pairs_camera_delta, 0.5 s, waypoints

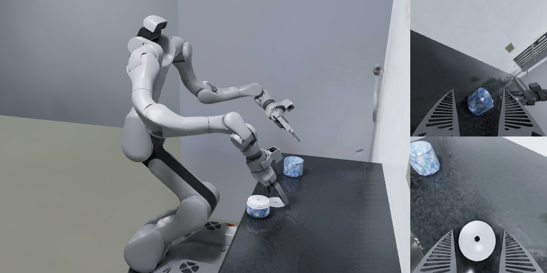R 290 242 1789, 44 73 53, 50 29 -81, 100. L 431 -10 2158, 34 60 -73, -58 -47 -66, 100. Base. Camera 874, 0 -94 -34

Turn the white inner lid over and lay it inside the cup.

R: position x=+2 y=+11 z=+3 rotation rx=+0.5 ry=+0.6 rz=+0.3 grip=+1 | L: position x=+0 y=+0 z=+0 grip=+1 | base forward=+0 left=+0 turn_left=+0.0
